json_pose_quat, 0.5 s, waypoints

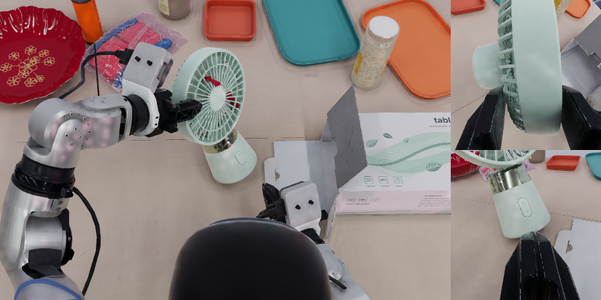R 317 -39 91, 87 45 -21, 45 -89 -7, 0. L 394 90 205, 63 -53 -57, -49 -84 23, 41. Camera -60 14 815, 52 2 -85, 5 -100 1
{"right": {"position": [0.317, -0.039, 0.091], "rotation": [0.172, -0.761, -0.157, -0.605], "gripper": 0.000}, "left": {"position": [0.394, 0.090, 0.205], "rotation": [0.220, 0.867, -0.181, 0.408], "gripper": 0.041}}

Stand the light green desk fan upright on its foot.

{"right": {"position": [0.343, -0.005, 0.054], "rotation": [0.174, -0.762, -0.225, -0.582]}, "left": {"position": [0.398, 0.087, 0.205], "rotation": [0.171, 0.851, -0.268, 0.417], "gripper": 0.000}}
